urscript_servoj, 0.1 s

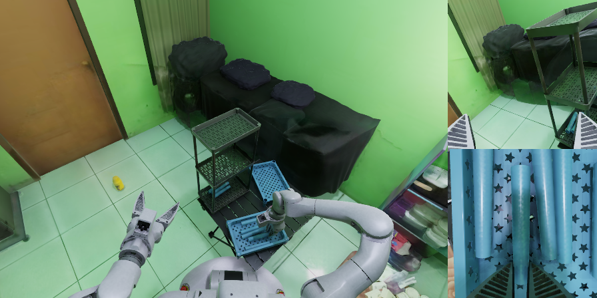R joints 83 -49 -137 -130 39 -42 55, 398 -177 40, 0 1 -100, 94 34 0, 15. L joints 137 50 -168 -142 -167 65 39, 290 291 486, 94 -1 -34, -11 -96 -27, 119. Camera -125 59 1187, 70 2 -72, 5 -100 2
servoj([1.4406, -0.8593, -2.3846, -2.2695, 0.6844, -0.7284, 0.9560]) # right
rq_move(222) # right
servoj([2.3975, 0.8738, -2.9408, -2.4784, -2.9193, 1.1289, 0.6730]) # left
rq_move(2) # left

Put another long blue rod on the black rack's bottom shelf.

servoj([1.4726, -0.8681, -2.3820, -2.2725, 0.6845, -0.7231, 0.9859]) # right
rq_move(238) # right
